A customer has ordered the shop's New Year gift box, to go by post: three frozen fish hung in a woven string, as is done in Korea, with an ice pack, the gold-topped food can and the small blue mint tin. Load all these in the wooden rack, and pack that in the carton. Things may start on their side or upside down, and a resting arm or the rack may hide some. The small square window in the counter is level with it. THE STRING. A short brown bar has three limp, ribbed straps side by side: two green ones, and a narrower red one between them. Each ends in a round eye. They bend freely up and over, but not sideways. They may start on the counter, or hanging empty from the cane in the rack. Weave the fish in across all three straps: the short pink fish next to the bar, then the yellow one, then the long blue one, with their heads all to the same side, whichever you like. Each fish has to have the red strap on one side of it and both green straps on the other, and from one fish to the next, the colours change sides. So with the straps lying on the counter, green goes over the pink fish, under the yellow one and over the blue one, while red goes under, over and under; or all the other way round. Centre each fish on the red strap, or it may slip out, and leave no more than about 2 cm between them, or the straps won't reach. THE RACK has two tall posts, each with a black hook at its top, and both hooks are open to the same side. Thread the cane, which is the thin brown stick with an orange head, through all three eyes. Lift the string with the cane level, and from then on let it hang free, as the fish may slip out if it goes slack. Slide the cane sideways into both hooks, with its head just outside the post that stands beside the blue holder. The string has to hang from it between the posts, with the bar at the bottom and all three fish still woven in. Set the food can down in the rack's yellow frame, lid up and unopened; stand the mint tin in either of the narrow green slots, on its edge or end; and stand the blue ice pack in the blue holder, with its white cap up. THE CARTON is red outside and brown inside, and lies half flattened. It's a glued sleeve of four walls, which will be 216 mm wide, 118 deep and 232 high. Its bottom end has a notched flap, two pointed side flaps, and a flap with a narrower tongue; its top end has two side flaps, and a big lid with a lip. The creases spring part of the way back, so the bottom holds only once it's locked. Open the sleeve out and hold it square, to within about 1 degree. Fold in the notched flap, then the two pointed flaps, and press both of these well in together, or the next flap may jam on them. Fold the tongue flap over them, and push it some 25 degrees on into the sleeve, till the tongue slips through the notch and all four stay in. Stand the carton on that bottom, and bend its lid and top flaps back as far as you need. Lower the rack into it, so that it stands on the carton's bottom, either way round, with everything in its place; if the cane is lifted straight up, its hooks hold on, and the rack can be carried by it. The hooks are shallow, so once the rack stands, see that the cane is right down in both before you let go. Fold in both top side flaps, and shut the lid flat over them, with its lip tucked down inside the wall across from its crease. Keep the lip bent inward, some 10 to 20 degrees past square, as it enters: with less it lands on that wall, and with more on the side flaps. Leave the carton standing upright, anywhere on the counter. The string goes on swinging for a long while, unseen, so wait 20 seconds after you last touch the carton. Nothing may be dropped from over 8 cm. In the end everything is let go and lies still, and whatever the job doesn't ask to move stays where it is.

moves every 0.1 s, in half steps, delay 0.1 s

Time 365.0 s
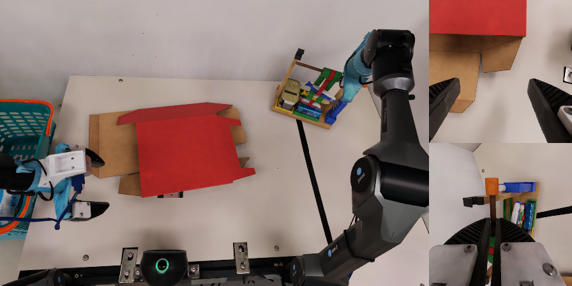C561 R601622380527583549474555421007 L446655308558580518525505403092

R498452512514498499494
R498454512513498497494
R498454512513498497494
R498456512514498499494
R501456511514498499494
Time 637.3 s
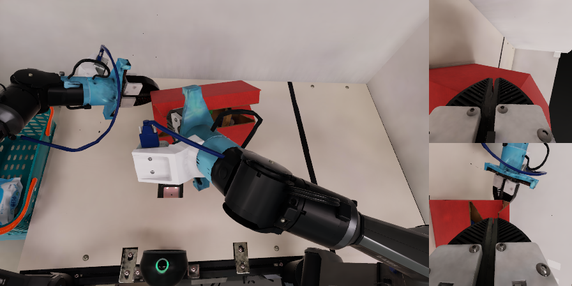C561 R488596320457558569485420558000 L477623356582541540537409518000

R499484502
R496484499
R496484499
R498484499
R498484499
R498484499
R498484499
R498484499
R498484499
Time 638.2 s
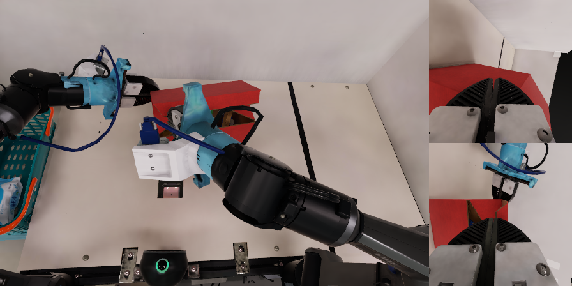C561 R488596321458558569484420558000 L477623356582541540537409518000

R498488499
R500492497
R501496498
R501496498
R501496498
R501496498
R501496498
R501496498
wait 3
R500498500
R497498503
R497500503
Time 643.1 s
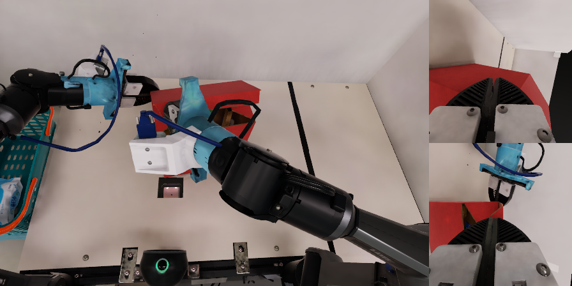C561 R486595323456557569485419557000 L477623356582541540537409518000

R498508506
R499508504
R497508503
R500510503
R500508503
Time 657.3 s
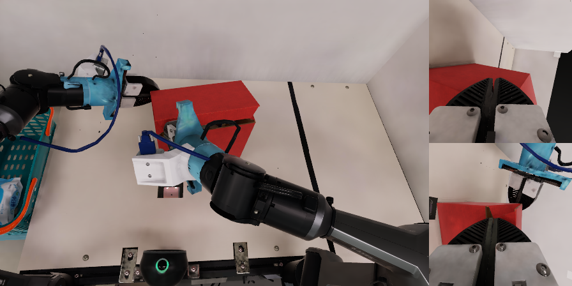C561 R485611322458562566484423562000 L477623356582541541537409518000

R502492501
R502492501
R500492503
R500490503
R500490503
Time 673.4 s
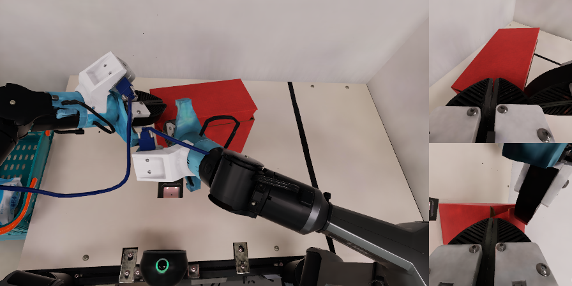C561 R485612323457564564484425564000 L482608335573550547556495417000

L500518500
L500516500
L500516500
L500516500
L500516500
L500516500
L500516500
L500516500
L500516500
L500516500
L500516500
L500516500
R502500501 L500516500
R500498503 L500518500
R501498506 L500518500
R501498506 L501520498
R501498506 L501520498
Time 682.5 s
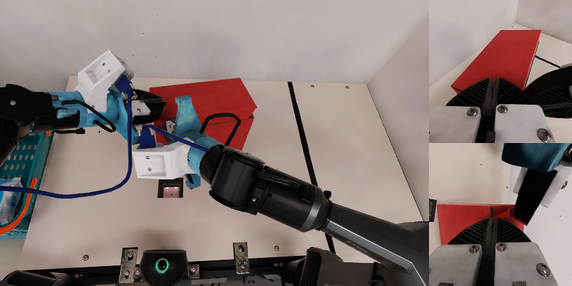C561 R484611324456563564484425564000 L482607336573549548558493419000

R499510514 L506510484498506506500
R499510514 L506510484498506506500
R499510514 L506510484497506503500
R499510514 L506510484497506503500
R499510514 L506510484496506505500
R499510514 L506512484496506505500
R499510514 L506512484496506505500
R500510513 L506510484497506503500
R500510513 L506510484497506503500
R499510514 L506510484496508505500
R499510514 L506512484496506505500
R500510513 L506512484496506505500
R500510513 L506510484496506505500
R503510513 L505510488496508505500
R504510511 L505510491496508505500
R504510508 L503506497496508505500
R505508504 L500504503496508505500
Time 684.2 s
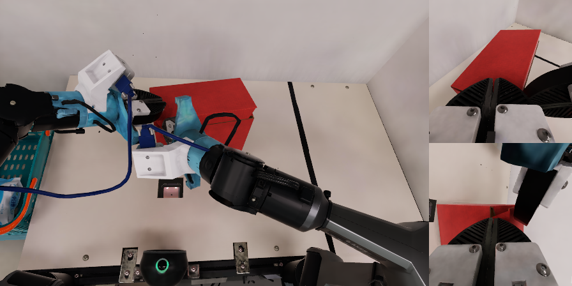C561 R484611324456563564484425564000 L482607336573549548558494419000

R504506501 L499496507496506505500
R507506498 L495490512499504504500
R507504495 L495482512
R506502492 L495474512
R505502494 L496472517500498497514
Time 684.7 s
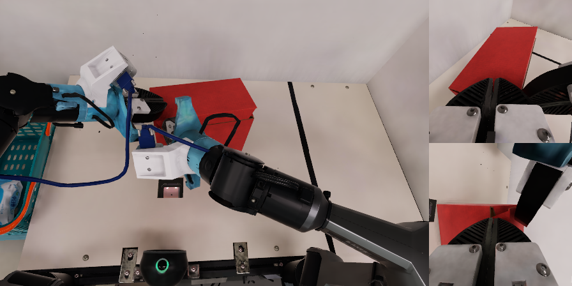C561 R484611324456563564484425564000 L482607336574553542554492416000

R504500495 L496470523502496494509
R505500497 L494470532503496490518
R504498498 L493470536505496488513
R504498498 L494472542505496488523
R504496498 L494470545506498489517
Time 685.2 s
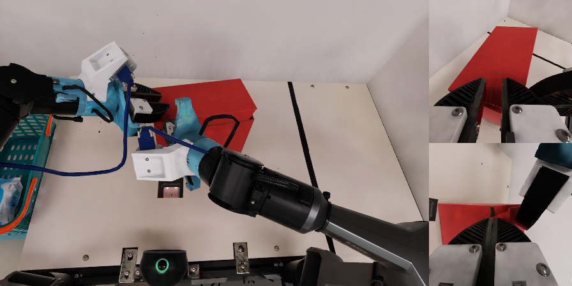C561 R484612323457564564484425564000 L483608337576553538552486415024

R503496497 L493472549507498488525
R503494497 L492472550507496488518
R503494497 L491472552509496489524
R501492498 L489470554509494489516
R501492498 L488470552509494492521
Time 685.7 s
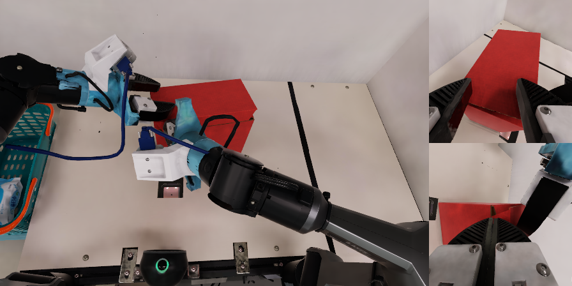C561 R485612323458564564484425564000 L483609342580549533548480414063

R501492498 L488470552509494492515
R500492497 L486470551511492493517
R500492497 L485470550512492495510
R500492497 L484468541514490496505
R500492497 L486466535514490496500
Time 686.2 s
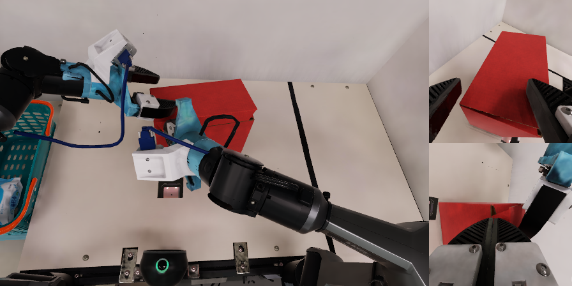C561 R485612323458564564484425564000 L484611346583548530545476414089

R500492497 L486466533515488497500
R500492497 L484466531513488497500
R497494497 L484466531513488497500
R497496497 L484466531513488497500
R497496497 L484466531513488497500
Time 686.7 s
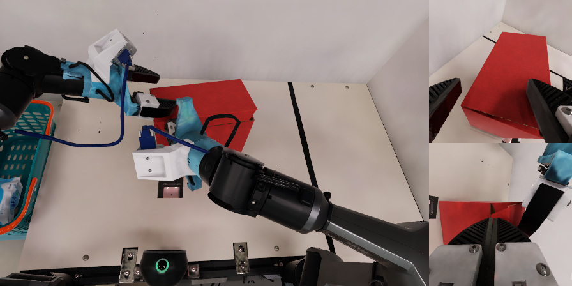C561 R485612323459564564484425564000 L484611347583547530545476414089

R497496497 L484466531513488497500
R497496497 L484466531513488497500
R497496497 L488468527513490497500
R497498497 L492474522510492498500
R497498497 L495482512507496498500
R497498497 L496484507504496498500
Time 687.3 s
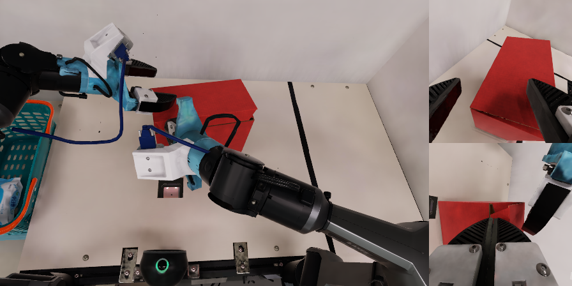C561 R485611323459564565484425564000 L482609349582546534547479414089

R497498497 L498486506
R497498497 L498486506
R497498497 L498486506
R497498497 L498486506
R497498497 L498486506
R497500497 L499488504
R497500497 L500490503
L500492500
L500494500
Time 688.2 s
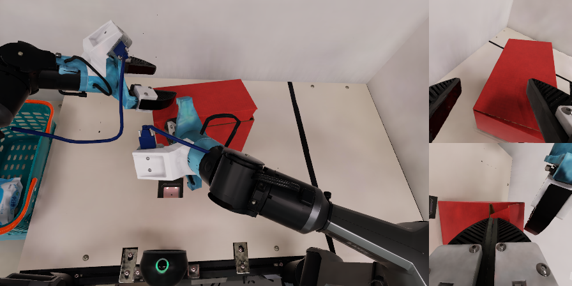C561 R485611323459564565484425564000 L482608350582545535548480415089

L500494500
L501494498
L500494500
L500494500
L501494498
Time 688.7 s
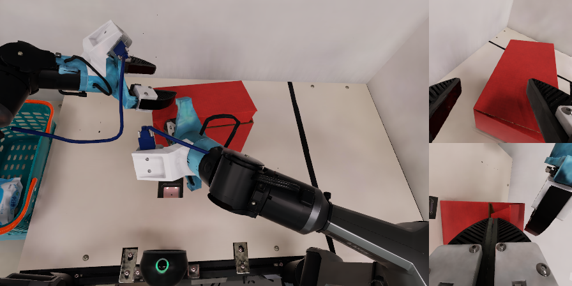C561 R485611323458564564483425564000 L482608351582545536548480415089

L500494500
L500496500
L501496498
L501496498
L500496497
R500500500 L500498500495498496500
R500498500 L500500500491496492500
L499506502483492489500
R502496501 L500512503477490487500
R500494503 L502520501473488485500
R500494503 L500528500470488486500
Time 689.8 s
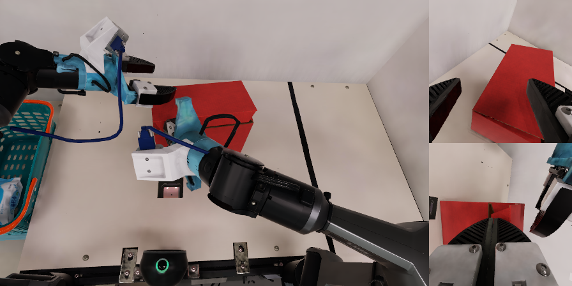C561 R485611323458564564483425564000 L482606351583543536551472418089

R500492503 L500534500469488487500
R500492503 L498536499469488487500
R500494503 L500534497472490490500
L498532496475490490500
L499526494482494493500
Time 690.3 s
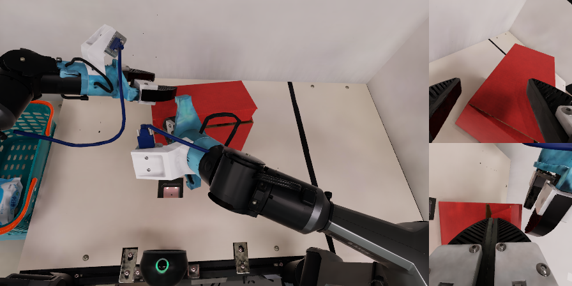C561 R485610323457563565484424563000 L482610351583542536554454429089

L501522493490496497500
R502506501 L500516490
R503508500 L502514488
R503510500 L503510487
R501512498 L503506487
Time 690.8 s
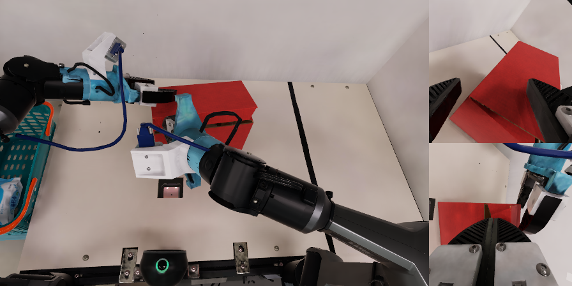C561 R485609324457563565484424563000 L482614350583543535555448434089

R501514498 L502502488
R503516500 L503500490
R503518500 L502500491
R501520498 L502500491
R504518498 L502502491
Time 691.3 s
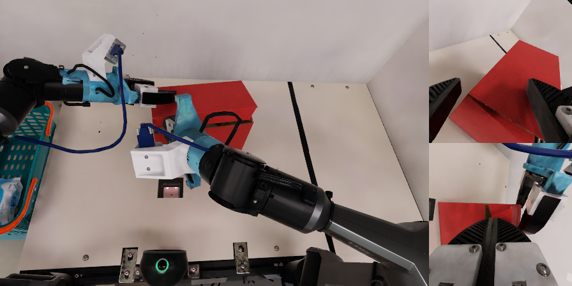C561 R484609323457563565484424563000 L481614350583543536555448434089

R504518498 L502502491
R506518499 L502502491
R506516499 L502502491
R506516499 L502500491
R506514499 L502500494
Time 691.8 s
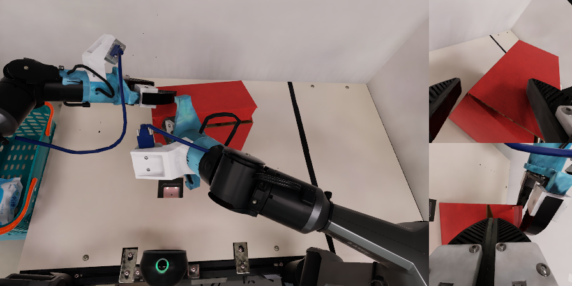C561 R484610323457563564484424563000 L481614350583543536555448434089

R506514499 L501502496
R506514499 L501502496
R506514499 L501502496
R506514499 L501502496
R506512499
R506510499
R504506501
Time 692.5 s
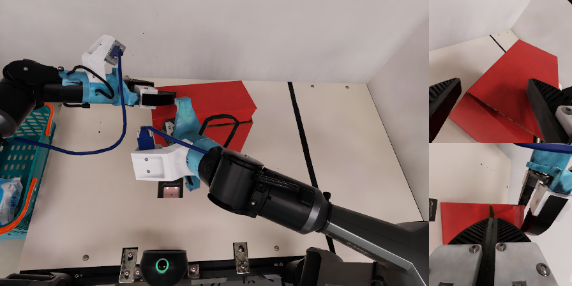C561 R484611323457563564484425564000 L481614349583543536555449434089

R504504501
R503502503
R504502501
R504502501
R504502501
R503502503
R504502501
R504502501
R503502503
R503502503
R503502503
R503502503 L503500500
R503502503 L501500498
R502500504 L503500497
R502500504 L503498497
R503500505 L503498497
R502500507 L502500494
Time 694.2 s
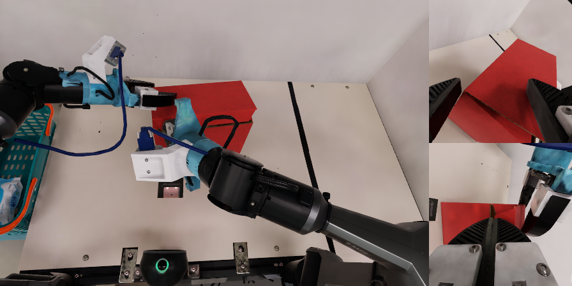C561 R484611323457564564484425564000 L482614349583543536555449434089

R502500507 L502500494
R502500507 L502500494
R502500507 L503500497
R502500507 L503500497
R501500506 L503500497
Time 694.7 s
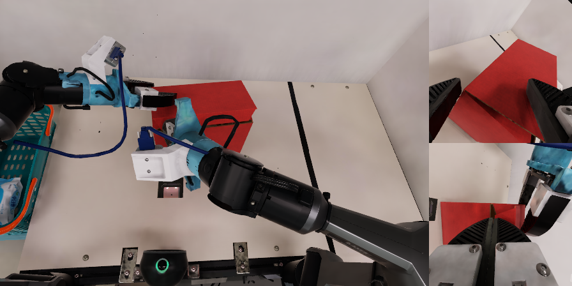C561 R484611323457563564484425564000 L482614349583543537556449434089

R502500504 L504500495
L504500495
L505500494
L505500494
L505500494
L505500494
L505500494
L505500494
L505500494
L504500495
L504500495
L504500495
L504500495
L502500494
L502500494
L504500495
L504500495
L504500495
L504500495
L502500494
L502500494
R499500502 L502500494
L502500494
L504500493
R499500504 L504500493
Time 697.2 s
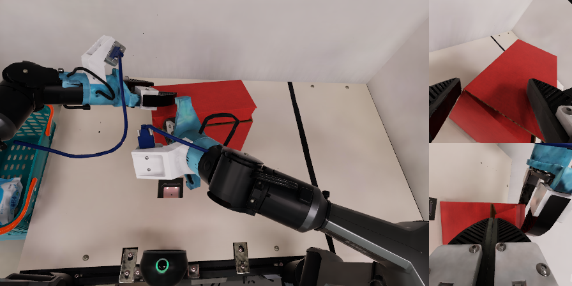C561 R485611324458564564484425564000 L481614349582543537556450434090

R499500504 L504500493
R499500504 L505500491
R499498504 L504500493
R498498506 L504500493
R499498504 L504500493
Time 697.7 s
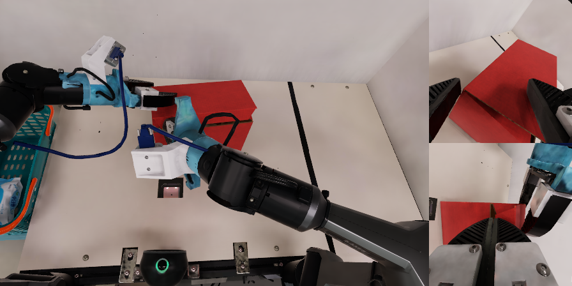C561 R485612324458564564484425564000 L482614349582543538556450434090

R499498504 L504500493
R499498504 L504500493
R499498504 L504500493
R499498504 L502500494
R499496504 L502500494
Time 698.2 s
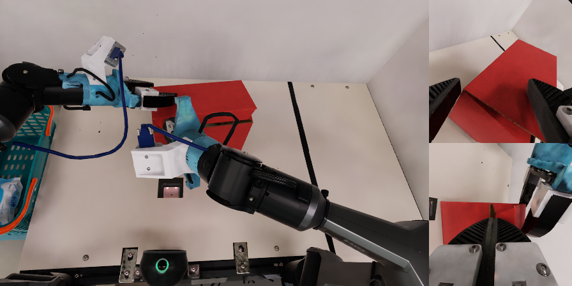C561 R484612324458564564484425565000 L482614348582543538556450434090

R499496504 L504500495
R499496504 L504500495
R499496504 L503500497
R499496504 L503500497
R499496504 L504500495
R499496504 L504500495
R499496504 L503500497
R499496504 L503500497
R499496504 L503500497
R499496504 L503500497
R499496504 L504500495
R499496504 L503500497
R499496504 L503500497
R499496504 L503500497
R499496504 L503500497
R499496504 L503500497
R499496504 L503500497
R499496504 L503502497
R499496504 L503502497
R499496504 L503504497
R499496504 L501504498
R499496504 L501506498
R499498504 L501508498
R497498503 L501510498
L501512498
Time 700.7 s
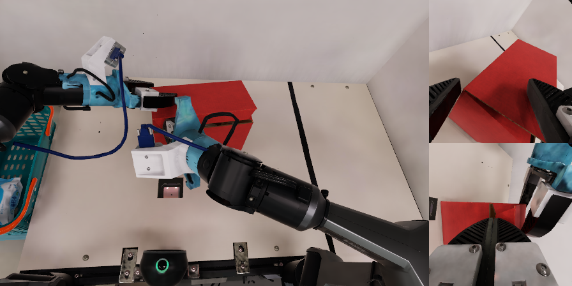C561 R485612324458565564484425565000 L482614348582543538556450434090

R499500502 L502512501
L502514501
R499502502 L502516501
L502516501
R499504502 L502518501
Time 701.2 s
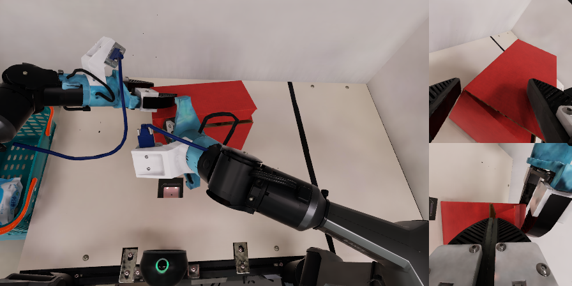C561 R485612324458565564484425565000 L482614348582542538556450433090

R499504502 L502520501
R498506499 L500522503
R498506499 L500522503
R498506499 L500522503
R498506499 L500522503494500501500
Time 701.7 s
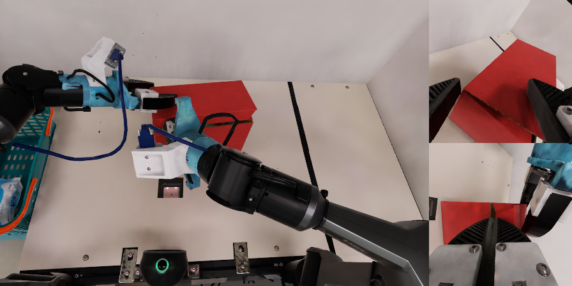C561 R485612324458565564484425565000 L482614348583542538555451433090

R498504499 L500522503494500501500
R498504499 L500522503494500501500
L500522503494500501500
L500522503494500501500
L500522503494500501500
L502520501494500501500
L502520501494500501500
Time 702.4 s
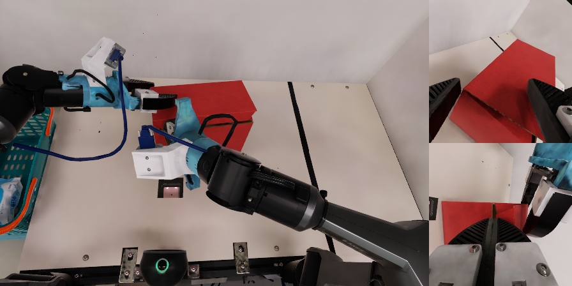C561 R485613324458565564484426565000 L482614348583541538555451432090

L500516500
R497500497 L499514502
R497498497 L499514502
R498496496 L500514500
R498496496 L500512500
